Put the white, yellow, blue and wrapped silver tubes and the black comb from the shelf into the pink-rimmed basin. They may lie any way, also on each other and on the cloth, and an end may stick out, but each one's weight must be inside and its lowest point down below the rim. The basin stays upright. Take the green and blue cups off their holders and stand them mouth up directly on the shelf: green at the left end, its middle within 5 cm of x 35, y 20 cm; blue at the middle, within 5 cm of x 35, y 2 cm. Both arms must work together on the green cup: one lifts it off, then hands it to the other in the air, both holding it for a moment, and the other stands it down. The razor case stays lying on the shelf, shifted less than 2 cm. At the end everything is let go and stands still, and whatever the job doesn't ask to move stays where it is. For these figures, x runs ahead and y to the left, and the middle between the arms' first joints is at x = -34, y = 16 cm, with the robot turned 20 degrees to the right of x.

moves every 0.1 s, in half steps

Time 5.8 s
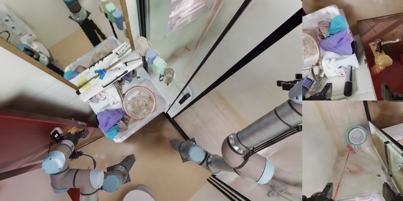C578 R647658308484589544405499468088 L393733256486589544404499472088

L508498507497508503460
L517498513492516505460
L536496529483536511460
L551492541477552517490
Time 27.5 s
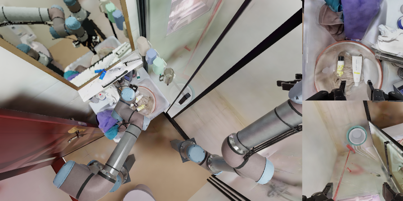C578 R647658308484589544405499468088 L466782314495599511439489578040

L425278564492500499500
L414290575492500499500
L406304586491500501500
L394336601491500501500
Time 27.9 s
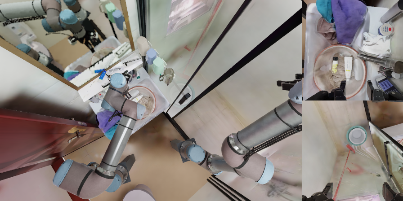C578 R647658308484589544405499468088 L456757323495600507439492579040

L385366613492500499500
L390406610494500500500
L397440604
L415466584
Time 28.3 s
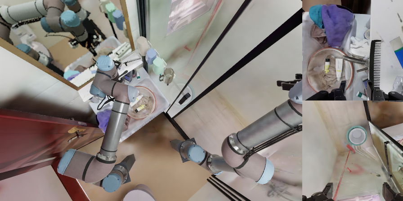C578 R647658308484589544405499468088 L444744336495600504439494579040

L432482566
L456492543
L473496526
L484498513
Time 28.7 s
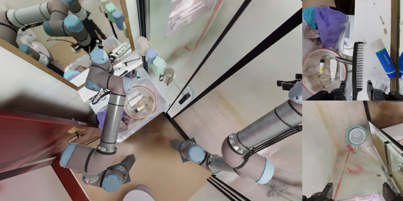C578 R647658308484589544405499468088 L438743342495600504439494579040

L491498507
L494498504
L496498500
L496498500
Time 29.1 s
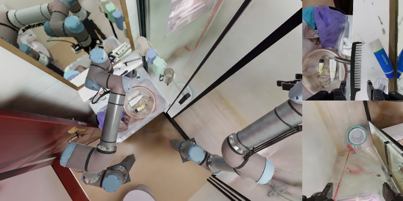C578 R647658308484589544405499468088 L437742343495600504439494579040

L496496499
L498496499
L498496499
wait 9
L499516502498502499500
L499532502
L499554504
L497574503498504499500
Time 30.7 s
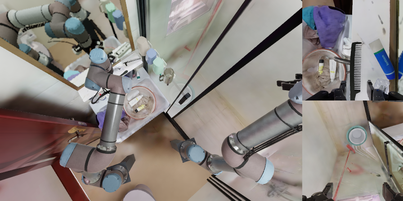C578 R647658308484589544405499468088 L437745343496600503440495580040

L497570503
L497560501
L498544499
L500530500
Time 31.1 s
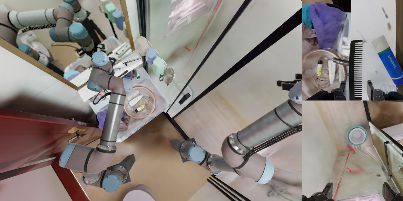C578 R647658308484589544405499468088 L436753343496600503441495580040

L500518500502500501460
L500510500502500501460
L500504500502500501460
hold
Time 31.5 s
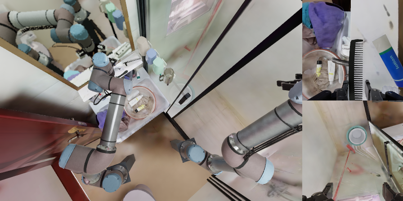C578 R647658308484589544405499468088 L436755343496600503441495580028

L501500498500500500467
L501500498500500500476
L501500498500500500476
L505484491500500500476
L511468487
L523444472
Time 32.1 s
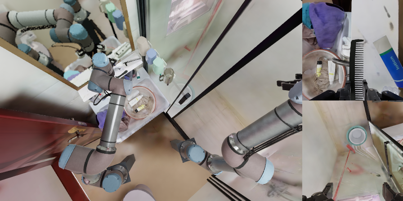C578 R647658308484589544405499468088 L436753343496600503441495580024

L537422463
L556428446504500500490
L574442434
L599480420509498499490
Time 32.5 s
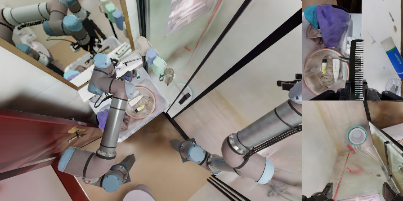C578 R647658308484589544405499468088 L441746338496600504441494580024

L616514407511498500490
L621566406513498499490
L619608410513498499490
L603652425511498498490
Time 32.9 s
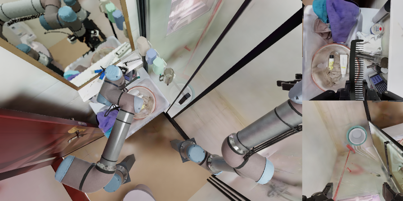C578 R647658308484589544405499468088 L456751327496599509440490579024

L589684439509498499490
L571706454507498498490
L558720466506498500490
L547728473
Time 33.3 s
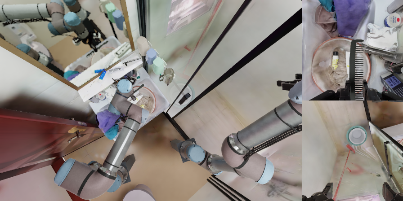C578 R647658308484589544405499468088 L466774321497599513439488578024

L540732479504500500490
L532738482
L526738486
L519740488503500499490
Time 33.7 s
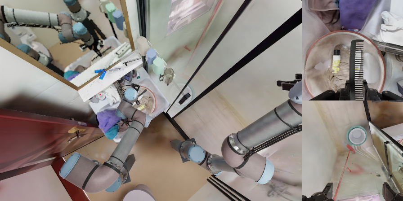C578 R647658308484589544405499468088 L470802319497599514439487578024

L514740490
L507730492
L504720495
L500690496
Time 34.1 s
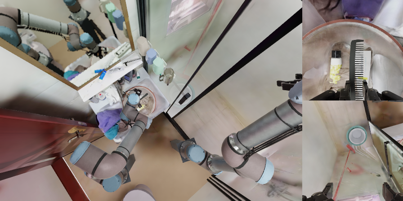C578 R647658308484589544405499468088 L471830319497599515439486578024

L498666499
L496628499
L496598500
L496566500499500502514
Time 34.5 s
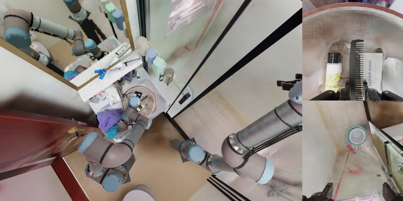C578 R647658308484589544405499468088 L471846319497599515439486578024

L496544500499500502513
L498526499499500502513
L498516499500500500513
L498508499500500500513
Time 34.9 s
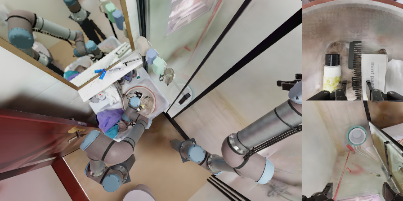C578 R647658308484589544405499468088 L471850319497599515439486578037

L500506500
L498504499
L499504497
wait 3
L499484497
L500466496
L498424493
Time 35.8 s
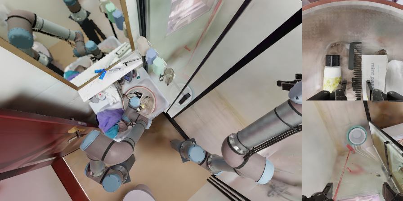C578 R647658308484589544405499468088 L470849319497599515439486578037

L499384491
L498340489
L496304488
L491280490503498503489
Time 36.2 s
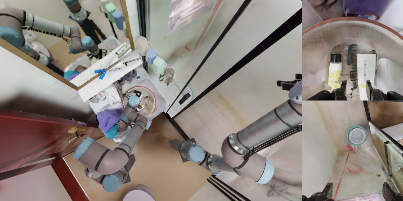C578 R647658308484589544405499468088 L470832317497599515439486578037

L484266492504496506489
L472260496507492511489
L463258501508490514490
L452258508509486516494
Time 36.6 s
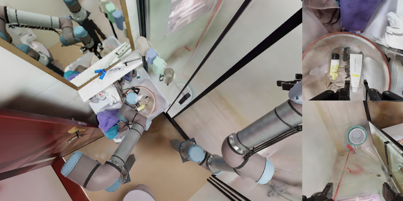C578 R647658308484589544405499468088 L467805317493598517437482576026

L444258513512484519500
L438260517513480522500
L430260521514478525500
L420266530514478525500
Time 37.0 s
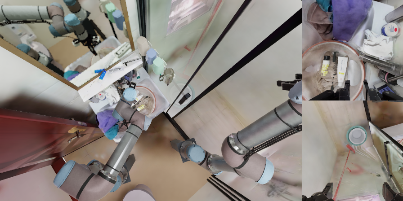C578 R647658308484589544405499468088 L460777319483596520433473570026

L413270538516478525500
L395290559514478525500
L377310578514478525500
L364352601513480522500
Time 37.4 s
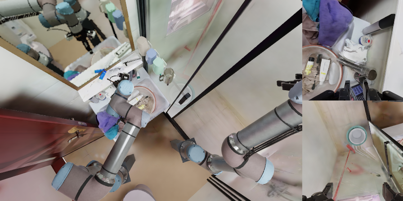C578 R647658308484589544405499468088 L448751326471593524431462561026

L356392617511482521500
L365432616509486516500
L377460612506490513500
L402480589504494508500
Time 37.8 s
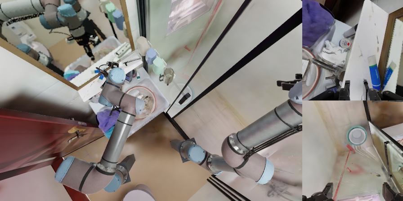C578 R647658308484589544405499468088 L434741338463589526430455556026

L425492570502496505500
L451496546
L470498529
L484498515
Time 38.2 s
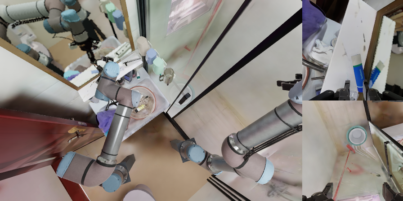C578 R647658308484589544405499468088 L425740346461588526430453554026

L493498508
L496498505
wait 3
L493512506
L488526508
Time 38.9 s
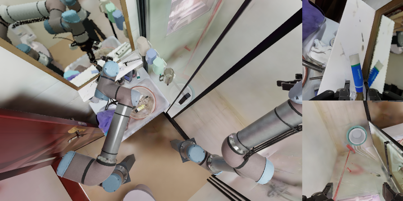C578 R647658308484589544405499468088 L425740347461588526430453554026

L480544514
L472564517
L473562515
L475556514
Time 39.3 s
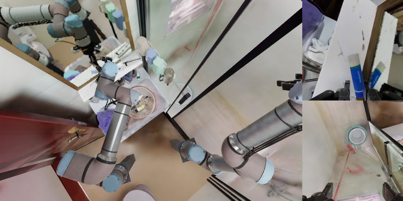C578 R647658308484589544405499468088 L422746349461588526430453554026

L481542510
L487530506
L495520502
L500512500
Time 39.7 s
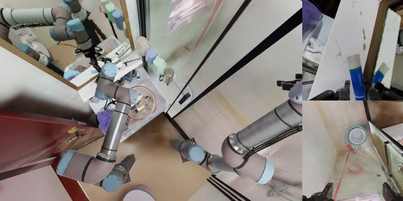C578 R647658308484589544405499468088 L420750350461588526430453554026

L510510495
L519508490
L528508487
L537508482
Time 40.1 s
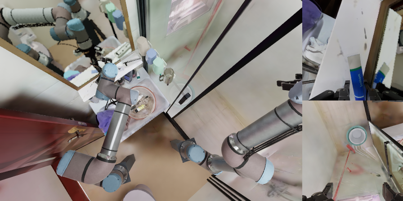C578 R647658308484589544405499468088 L421750350461588527430452553026

L534510483
L532510484
L523496485502498494517
L516484485504494489517
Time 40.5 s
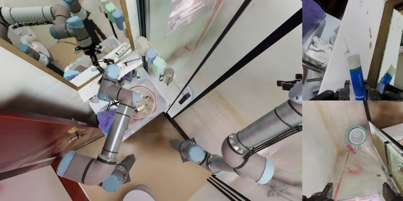C578 R647658308484589544405499468088 L424750348461588527430453553026

L510466485510488480517
L506448483514484473517
L501444485516484474511
L500444489515486476500
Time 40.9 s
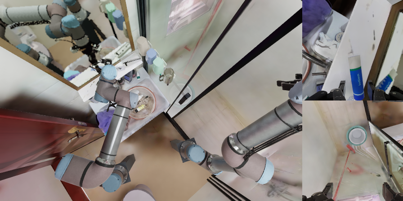C578 R647658308484589544405499468088 L425746347467590529423457547043

L501458492511490483500
L500472494506494489500
L501482496505496493500
L501490498
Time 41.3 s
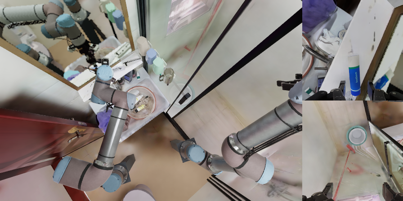C578 R647658308484589544405499468088 L425742346471591531419460543043

L501494498
L501494498
L501496498
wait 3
L496510500
L494524504
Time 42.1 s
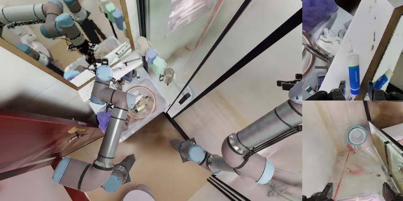C578 R647658308484589544405499468088 L425742346472591532419460542043

L488542510
L485556516501500498500
L485558518
L485554516
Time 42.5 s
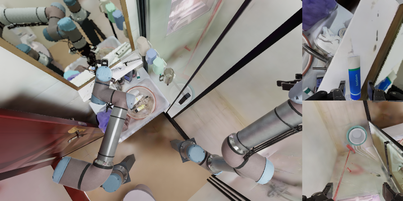C578 R647658308484589544405499468088 L424746347472591532418460542043

L489542513
L492530510
L495520507
L499514504
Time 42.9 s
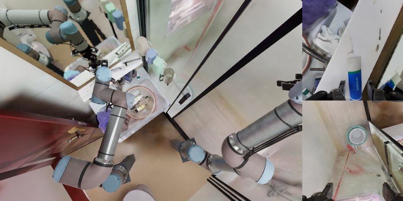C578 R647658308484589544405499468088 L423750349473591532418461542043

L499510502500500500460
L499508502500500500460
L499506502500500500460
L499506502
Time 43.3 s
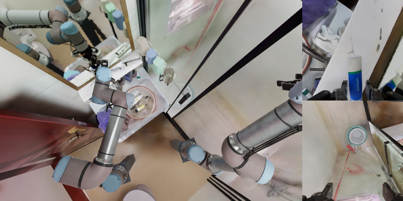C578 R647658308484589544405499468088 L423751349473591532418461542032

L500504500500500500464
L500504500500500500471
L500504500499502502471
L500504500497502501471
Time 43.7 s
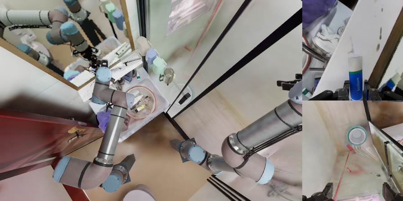C578 R647658308484589544405499468088 L423751349473591533418461542029

L500504500
L501504498
L501504498
L500504500
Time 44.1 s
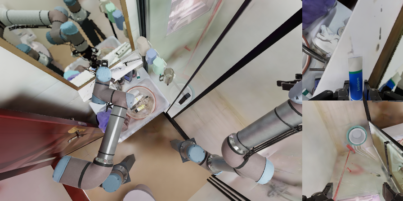C578 R647658308484589544405499468088 L423751349473591533418461542029

L500504500
L500504500
L500504500
L500504500
L500504500
L500504500
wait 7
L505488493
L509474488
L522450474
L535426464501502498490
L557426445500508494490
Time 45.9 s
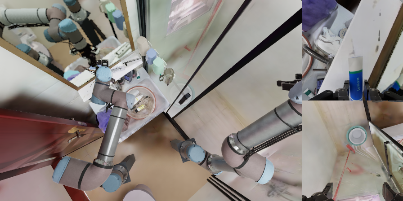C578 R647658308484589544405499468088 L424747346473591531419461543029

L574436429499516491490
L604462405497526486490
L626486385496534482490
L641522376495538479490
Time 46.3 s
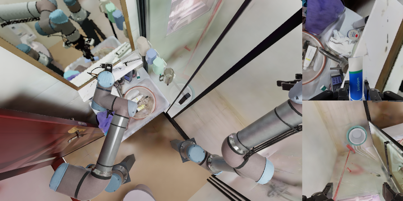C578 R647658308484589544405499468087 L436742336481593532421466551028

L648552374496540477490
L637596387495540479490
L625630402495538479490
L601664425496532483490
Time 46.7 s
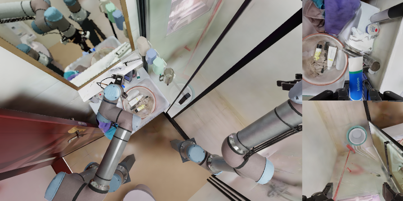C578 R647658308484589544405499468087 L450750324493594532427473562028

L581688443495528485490
L564704460497524486490
L552712470496522488490
L544720478497518490490
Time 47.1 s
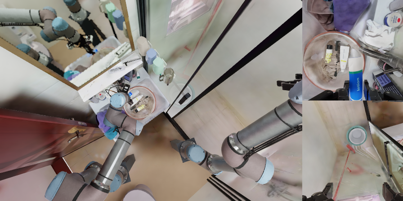C578 R647658308484589544405499468087 L460776317503595531433479572028

L537724482497516490490
L531726486498514493490
L526726488498512493490
L519726490500510496490
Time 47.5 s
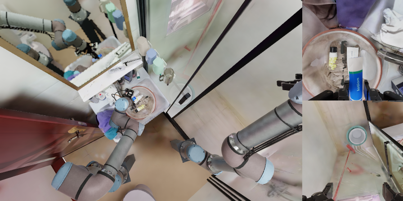C578 R647658308484589544405499468087 L464803316508595529437482576028

L514726490500508496490
L509714493
L506704496
L501676498
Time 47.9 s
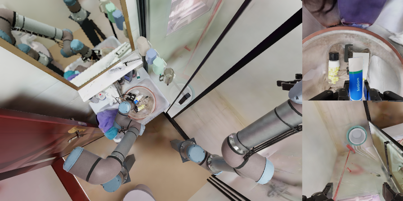C578 R647658308484589544405499468087 L466829315510595529439483577028

L498652499
L497616501
L495588502
L497558501500500500514
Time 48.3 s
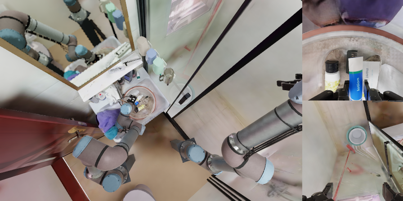C578 R647658308484589544405499468087 L466843315511595529439484578028

L497538501500500500513
L499522502500500500513
L500510500500500500513
L500504500500500500513
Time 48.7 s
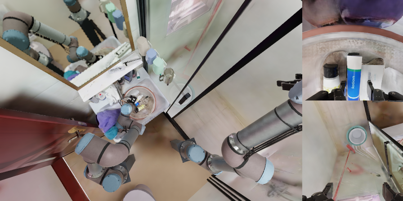C578 R647658308484589544405499468087 L465848315511595528439484578041

hold
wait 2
L502482501
L502466501
L504426500
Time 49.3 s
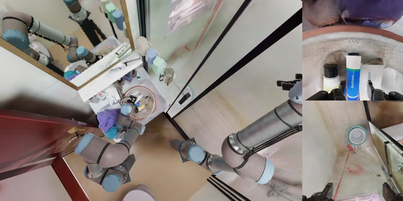C578 R647658308484589544405499468087 L465848315511595528439484578041

L509390499
L512348502
L515314501501500503500
L512290507500500504513
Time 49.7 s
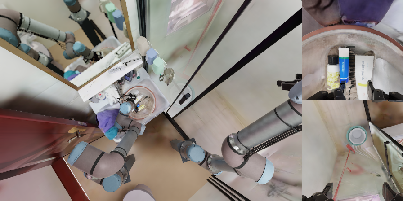C578 R647658308484589544405499468087 L466831316510595528439484578041

L508276512500500506513
L506268519499500508513
L501266526498500512513
L495266537497500514507
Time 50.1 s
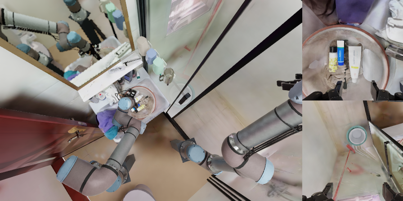C578 R647658308484589544405499468087 L467804318507596528439482578054

L490266543497500518500
L485266550497500520500
L483268556496502522500
L477272566496502522500
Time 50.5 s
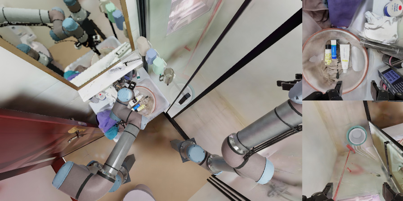C578 R647658308484589544405499468087 L466777324499597526441479578054

L470276574495502524500
L453298598495500524500
L437318617495500524500
L422358633497500520500
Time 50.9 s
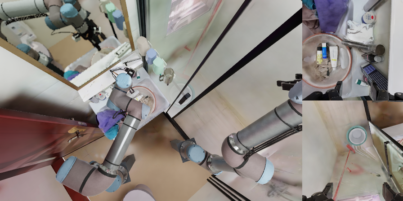C578 R647658308484589544405499468087 L462755334491597524443475579054

L411394646496500518500
L412432638497500514500
L416462627498500512500
L430482600497500507500
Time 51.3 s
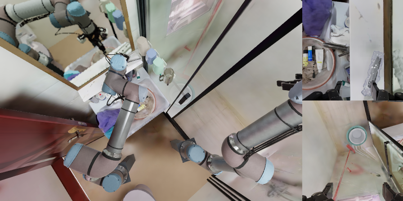C578 R647658308484589544405499468087 L451742352484596523445472579054

L445492578498500506500
L464498551
L478498530
L488500515
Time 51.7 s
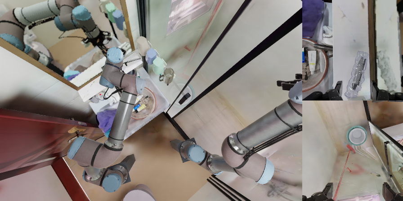C578 R647658308484589544405499468087 L446742359483596522446472579054

L493500508
L497500503
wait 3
L499514502500502500500
L500528504502504501500
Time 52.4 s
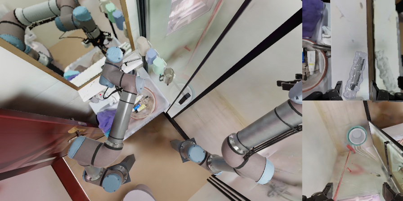C578 R647658308484589544405499468087 L445742360482596522446472579054

L496550509
L495566513
L491562512
L492556510
